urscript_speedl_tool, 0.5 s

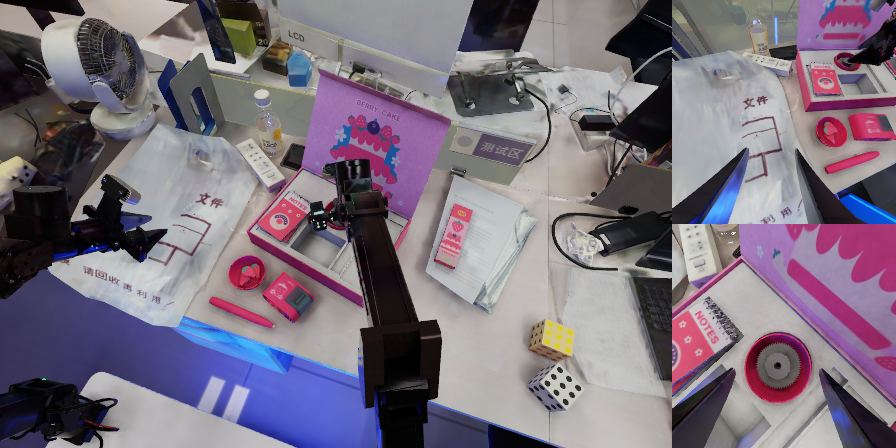R 13 662 443, -14 82 56, 97 0 25, 87. L -364 585 357, 47 64 60, 79 0 -61, 47. Camera 756, 0 85 52, 100 0 0

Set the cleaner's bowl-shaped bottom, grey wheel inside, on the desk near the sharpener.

speedl(in_tool([-0.009, 0.002, 0.030, 0.00, 0.00, 0.00]), a=5) # right
rq_move(0) # right
speedl(in_tool([0.000, 0.000, 0.000, 0.00, 0.00, 0.00]), a=5) # left
rq_move(117) # left
